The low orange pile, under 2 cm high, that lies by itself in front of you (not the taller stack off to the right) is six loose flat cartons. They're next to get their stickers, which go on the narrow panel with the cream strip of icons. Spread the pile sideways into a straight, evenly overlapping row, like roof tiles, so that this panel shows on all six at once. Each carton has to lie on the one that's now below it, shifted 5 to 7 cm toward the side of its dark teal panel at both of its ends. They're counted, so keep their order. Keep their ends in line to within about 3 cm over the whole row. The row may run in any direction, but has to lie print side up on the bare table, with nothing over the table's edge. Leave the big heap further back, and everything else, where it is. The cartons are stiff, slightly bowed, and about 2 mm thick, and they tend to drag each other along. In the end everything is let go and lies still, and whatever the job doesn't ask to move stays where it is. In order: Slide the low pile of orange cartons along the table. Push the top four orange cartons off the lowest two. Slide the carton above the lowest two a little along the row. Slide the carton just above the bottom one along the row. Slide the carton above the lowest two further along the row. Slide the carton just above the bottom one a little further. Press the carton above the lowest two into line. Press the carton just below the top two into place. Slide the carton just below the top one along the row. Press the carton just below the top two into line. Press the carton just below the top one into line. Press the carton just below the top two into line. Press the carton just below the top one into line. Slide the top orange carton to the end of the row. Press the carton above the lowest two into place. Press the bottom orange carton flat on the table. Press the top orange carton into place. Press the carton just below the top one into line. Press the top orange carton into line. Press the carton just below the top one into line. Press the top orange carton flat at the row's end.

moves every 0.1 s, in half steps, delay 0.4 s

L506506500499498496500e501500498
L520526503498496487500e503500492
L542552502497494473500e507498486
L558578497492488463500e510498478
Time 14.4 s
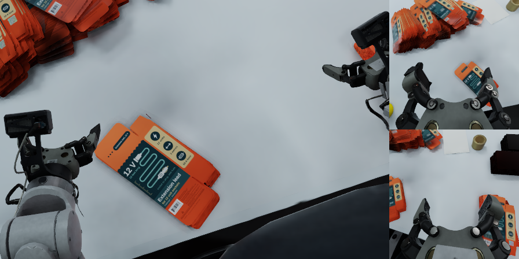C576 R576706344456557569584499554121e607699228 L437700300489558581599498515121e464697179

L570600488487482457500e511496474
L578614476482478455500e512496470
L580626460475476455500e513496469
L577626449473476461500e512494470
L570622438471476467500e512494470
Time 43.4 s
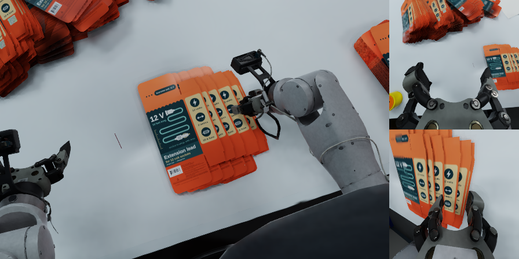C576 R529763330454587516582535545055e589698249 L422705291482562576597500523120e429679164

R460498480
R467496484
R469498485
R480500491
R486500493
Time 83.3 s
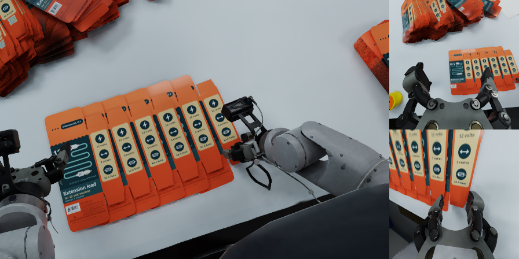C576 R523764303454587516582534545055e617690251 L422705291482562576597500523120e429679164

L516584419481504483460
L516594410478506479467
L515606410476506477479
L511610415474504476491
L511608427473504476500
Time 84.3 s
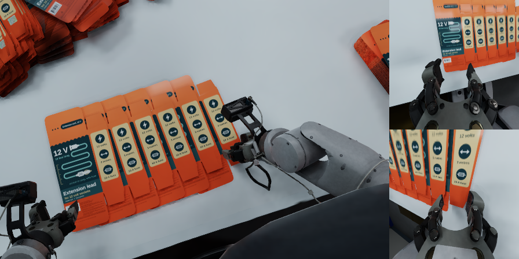C576 R523764302454587516582535545055e616690250 L429739263508582557596478517056e433674150

L498530499493502491500
L499510502
L501500503
hold
hold
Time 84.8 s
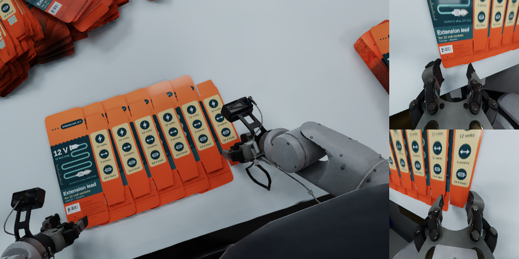C576 R523764302454587516582535545055e616690250 L430757257525587542592465517056e431677157

hold
L501512498
L503522499
L502524501
L499518502
L499512502
L499510502
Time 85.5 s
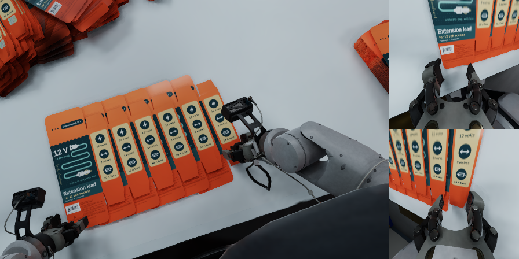C576 R523764302454587516582535545055e616690250 L430759257526588541592465518056e431678159

L505506504
L509502505
L514500507
L519500507
L517500506
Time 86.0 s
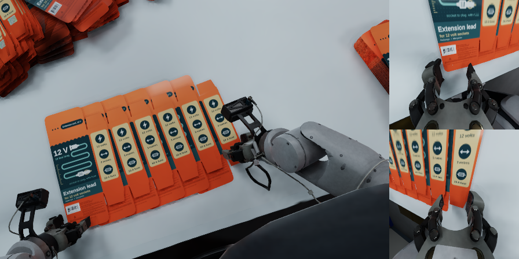C576 R523764302454587516582535545055e616690250 L430763257526588541592465518056e432679160

L511500504
L506500502
hold
hold
hold
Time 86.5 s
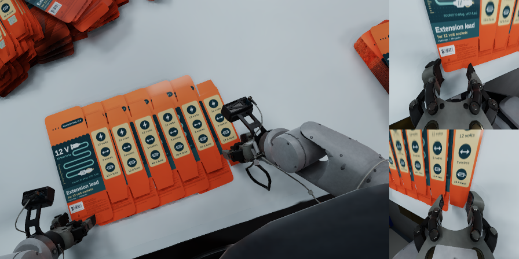C576 R523764302454587516582535545055e616690250 L433763258526588541592465518056e433680160

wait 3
L498492499
L494486498
L495482509
L499480521
L509488548
L516500563
L512508544
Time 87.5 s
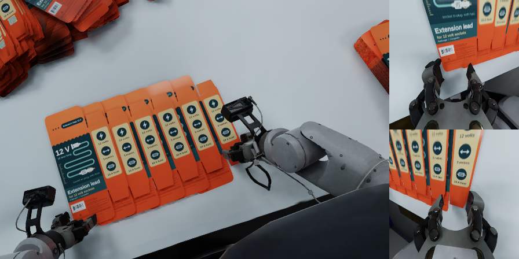C576 R523764302454587516582535545055e616690250 L434762259526587541592465517056e433680160

L505510523
L500512506
L499508504
L497506501
L498506499
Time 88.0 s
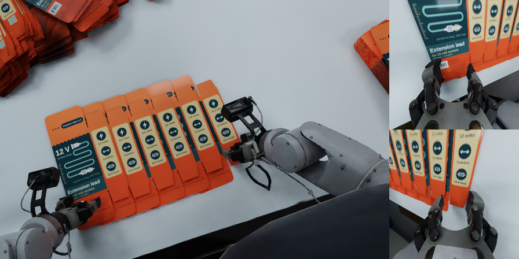C576 R523764302454587516582535545055e616690250 L436761269526587541592465517056e433683168

L499506497
L499506497
L499504497
L499504497
L499504497
